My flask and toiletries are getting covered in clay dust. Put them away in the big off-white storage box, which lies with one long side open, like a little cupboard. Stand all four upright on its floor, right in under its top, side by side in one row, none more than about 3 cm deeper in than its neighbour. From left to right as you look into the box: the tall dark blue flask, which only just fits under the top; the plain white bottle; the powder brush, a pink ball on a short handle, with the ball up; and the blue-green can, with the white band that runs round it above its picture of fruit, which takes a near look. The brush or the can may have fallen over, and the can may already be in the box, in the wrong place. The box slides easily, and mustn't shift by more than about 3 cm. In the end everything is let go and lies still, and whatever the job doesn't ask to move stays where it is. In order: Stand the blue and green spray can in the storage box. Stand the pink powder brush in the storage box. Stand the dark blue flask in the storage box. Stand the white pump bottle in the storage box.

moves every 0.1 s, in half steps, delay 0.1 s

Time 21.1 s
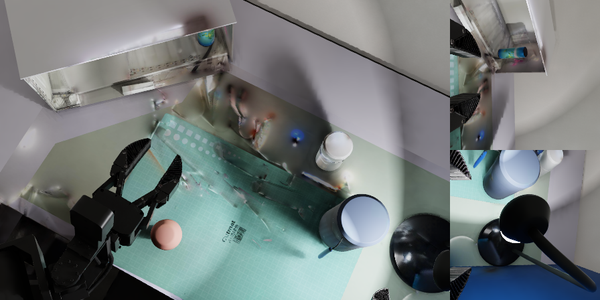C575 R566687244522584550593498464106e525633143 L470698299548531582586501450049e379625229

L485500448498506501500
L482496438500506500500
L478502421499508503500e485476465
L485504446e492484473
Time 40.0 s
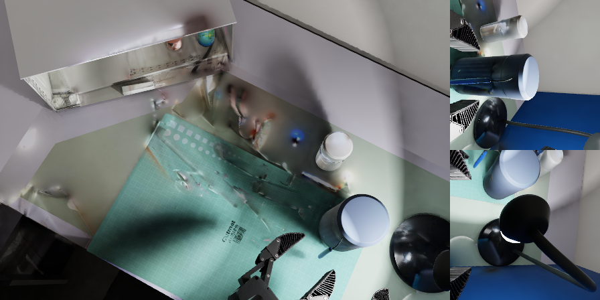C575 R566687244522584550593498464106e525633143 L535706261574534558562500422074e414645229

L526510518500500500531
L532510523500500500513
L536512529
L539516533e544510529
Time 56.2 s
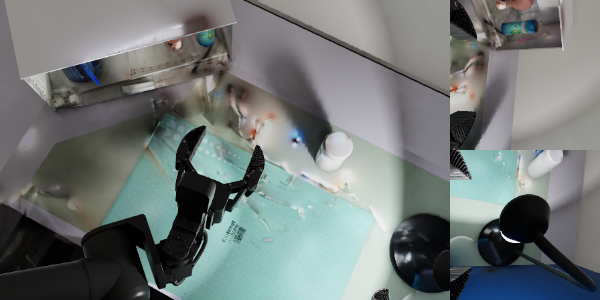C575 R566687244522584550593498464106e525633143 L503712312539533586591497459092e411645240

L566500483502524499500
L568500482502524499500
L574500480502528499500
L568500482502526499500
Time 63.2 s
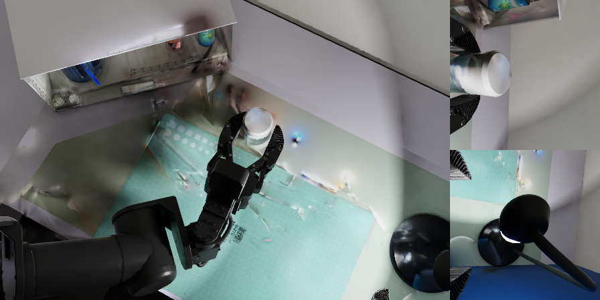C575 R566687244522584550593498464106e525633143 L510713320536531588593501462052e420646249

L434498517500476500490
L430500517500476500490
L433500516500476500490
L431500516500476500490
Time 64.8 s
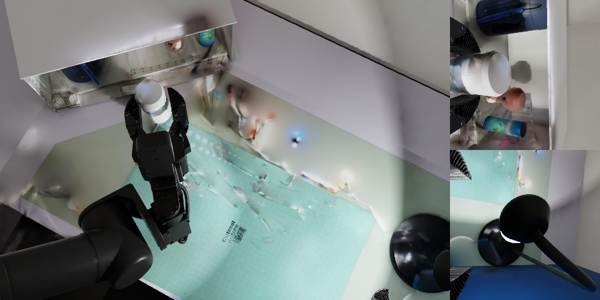C575 R566687244522584550593498464106e525633143 L463712332481532593598500520052e414645244

L476500504500492500490
L482500502500494500490
L484502502500494500490
L484502504
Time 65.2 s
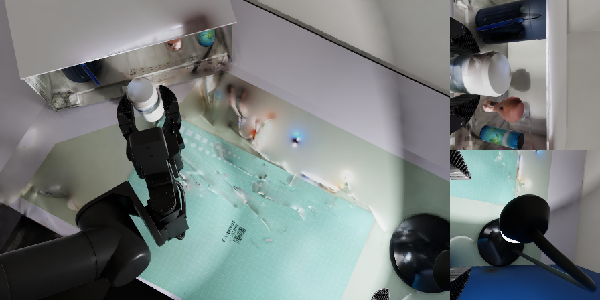C575 R566687244522584550593498464106e525633143 L459712333477531592597500525052e414645244

L484500504500494500490
L486500503
L492500501
hold
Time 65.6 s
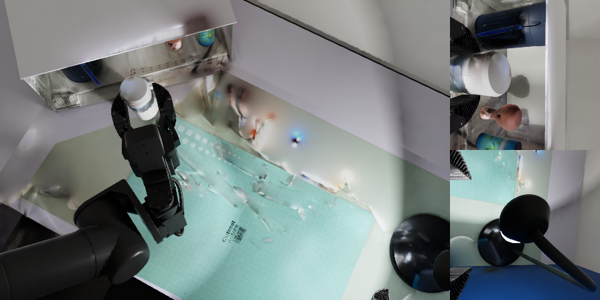C575 R566687244522584550593498464106e525633143 L457712334474531591596500527052e414645244

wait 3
L492504520
L487506541
L481502558
L484498561
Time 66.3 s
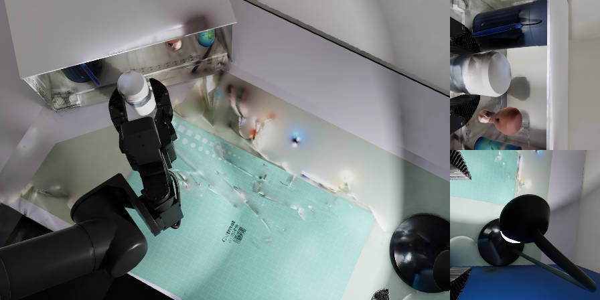C575 R566687244522584550593498464106e525633143 L455713340474532591596500527052e414645247

L484498561
L484498561
L484498561
L484498555
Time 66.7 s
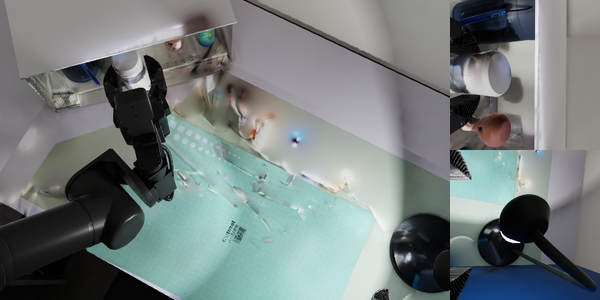C575 R566687244522584550593498464106e525633143 L452714351474532591596500527052e416645252

L489498540
L493498532
L494500530
L495498527
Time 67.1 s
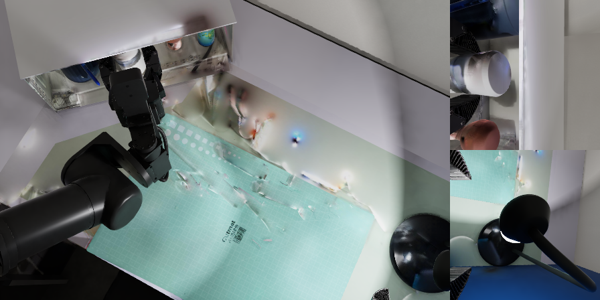C575 R566687244522584550593498464106e525633143 L449714358474532591596500527052e417644255

L495498521
L498498518
L499500515
L500504513
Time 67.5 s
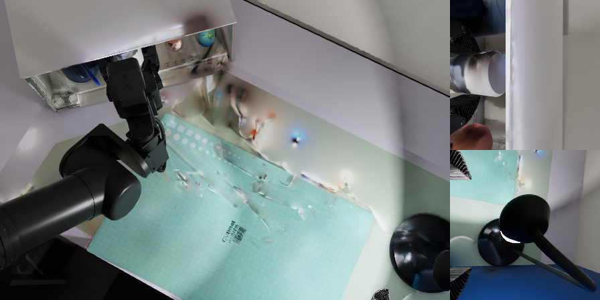C575 R566687244522584550593498464106e525633143 L448714361474532591596500527052e418644257

L501508508
L499510509
L500506506
L501500504
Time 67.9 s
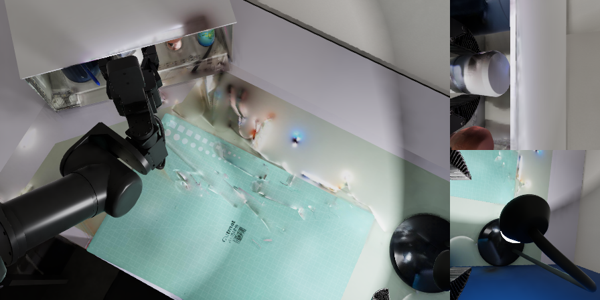C575 R566687244522584550593498464106e525633143 L448716362474531591596500527052e420644258

hold
hold
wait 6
L501500502500500500517
L501500502500500500517
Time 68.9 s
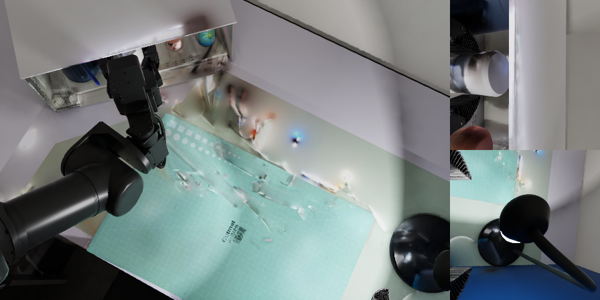C575 R566687244522584550593498464106e525633143 L448716363474531591596500527053e420644258

L500500500500500500515
L499502498498500501506
hold
hold
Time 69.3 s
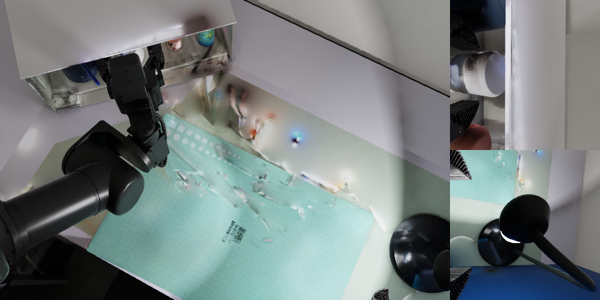C575 R566687244522584550593498464106e525633143 L449715363474532591596500527067e420644258

L497502497
hold
hold
hold
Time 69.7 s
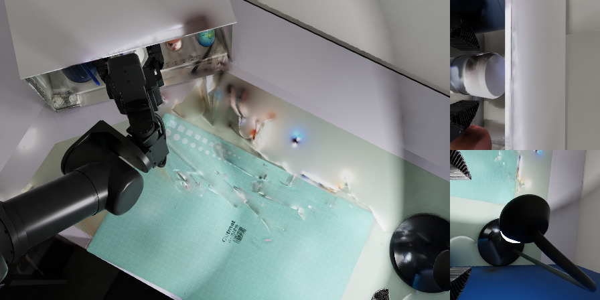C575 R566687244522584550593498464106e525633143 L448715363474532591596500527067e420644257

L506496476
L513490455
L522490437
L524486432
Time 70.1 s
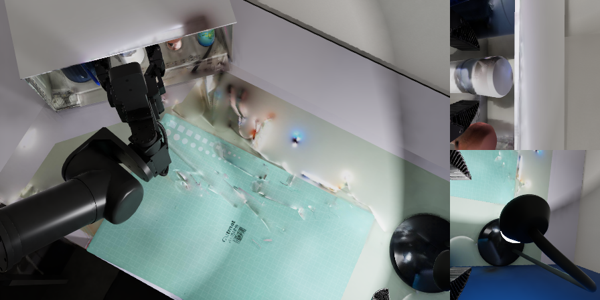C575 R566687244522584550593498464106e525633143 L450714356473532591596500528067e417644255

L516492456
L516492456
L516488443
L523490434
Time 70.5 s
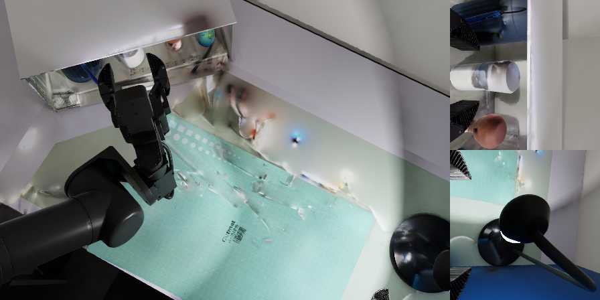C575 R566687244522584550593498464106e525633143 L453711345473532591596501528067e414645249

L523492434
L525492434
L527494427
L521498452
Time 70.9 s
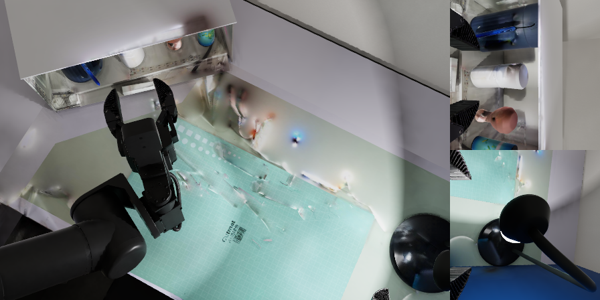C575 R566687244522584550593498464106e525633143 L457709332473532591596501528067e412645243

L521498452e509504465
L520492448502500499500e510502458
L519498440
L513498455
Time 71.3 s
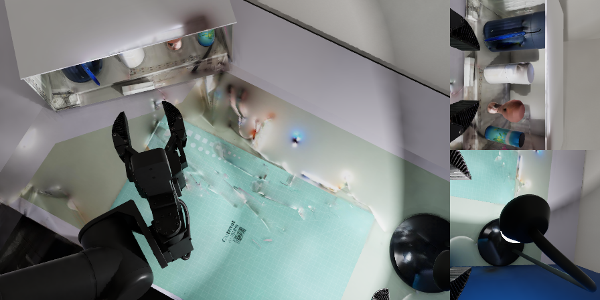C575 R566687244522584550593498464106e525633143 L461709322474531591596501527067e413645237

L511498473
L510498475
L511496477
L513498476e509500471
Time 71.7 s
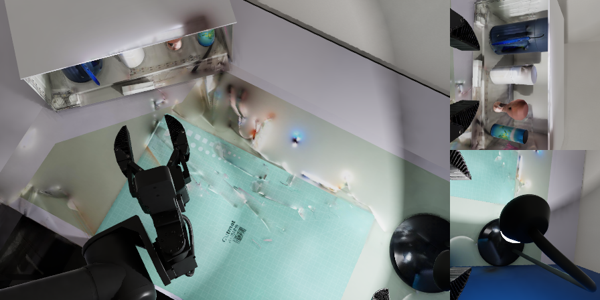C575 R566687244522584550593498464106e525633143 L462708316474531591596501527067e414645234

L510496481e507500472
L504500482
L503498486502500499500
L505498485
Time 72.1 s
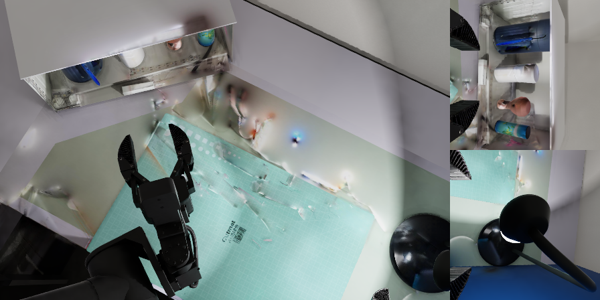C575 R566687244522584550593498464106e525633143 L464708313474531592596500527067e415645230

L505500485
L507498489
L504498494
L504498499
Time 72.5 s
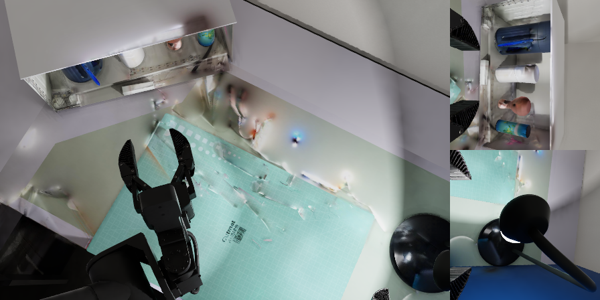C575 R566687244522584550593498464106e525633143 L464708311474531592596500527067e415645229

hold
hold
hold
hold
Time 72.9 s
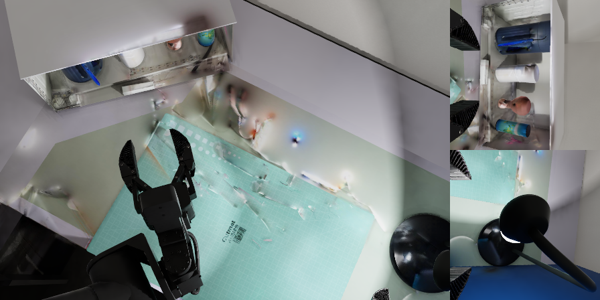C575 R566687244522584550593498464106e525633143 L464708311474531592596500527067e415645229

hold
hold
hold
hold
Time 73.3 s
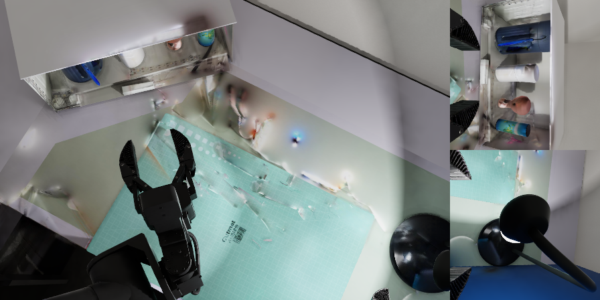C575 R566687244522584550593498464106e525633143 L464708311474531592596500527067e415645229

hold
hold
hold
hold
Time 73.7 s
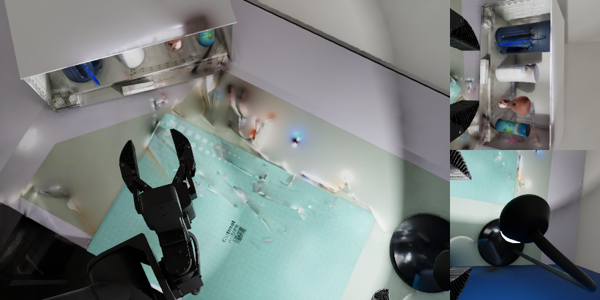C575 R566687244522584550593498464106e525633143 L464708311474531592596500527067e415645229

done
